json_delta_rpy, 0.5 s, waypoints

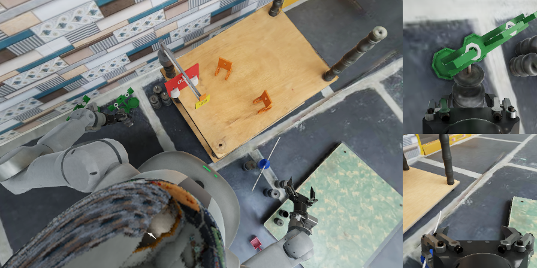R 427 -328 240, 79 23 -57, 26 -97 -2, 97. L 108 559 57, 43 -7 -90, 75 -53 39, 59. Camera 128 8 1257, 16 14 -98, 67 -75 0

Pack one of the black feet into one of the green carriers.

{"left": {"position": {"x": 5.7, "y": 20.7, "z": 3.2}, "rotation": {"roll": 11.9, "pitch": -2.9, "yaw": -0.3}, "grip": 0.19}}
